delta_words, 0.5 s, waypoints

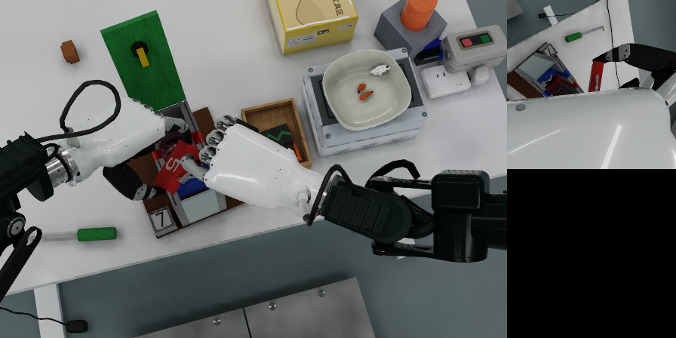R -63 775 243, -65 75 11, -73 -66 15, 33, tips -27 122 160, -32 177 178, -33 125 126, -53 131 115, -72 137 105. L -106 815 257, 61 77 -21, 50 -16 85, 62, tips 28 99 193, 29 196 203, 39 130 153, 60 135 147, 81 139 140. Camera 1118, 0 96 29, 100 0 0

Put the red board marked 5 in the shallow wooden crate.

R left 33 down 29 away 3 tipaway 1 open 5t500501500i500500500 L up 1 tipaway 0 close 14i500500500
